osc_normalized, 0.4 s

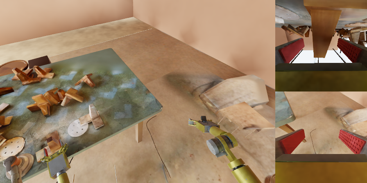R 552 -413 105, 72 0 -70, 0 -100 1, 83. L 388 536 83, 79 61 -7, -61 79 -4, 83. Base. Camera 60 0 915, 69 0 -72, 0 -100 0

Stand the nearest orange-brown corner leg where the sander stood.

[0.000, 0.000, 0.000, 0.000, 0.000, 0.000, -1.00, -0.242, -0.173, 0.195, 0.000, 0.000, 0.000, -0.99, 0.000, 0.000, 0.006]
